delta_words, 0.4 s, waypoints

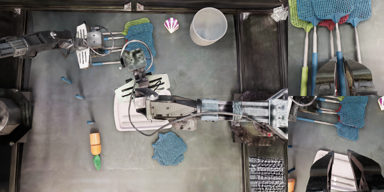R 7 690 119, -15 89 44, 95 1 30, 25. L -122 836 251, 63 77 5, 8 0 -100, 11. Camera 854, 4 99 10, 100 -4 0

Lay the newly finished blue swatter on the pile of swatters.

R left 3 down 10 near 9 tipaway 1 cw 19 open 1 L right 1 up 10 near 4 cw 1 open 15
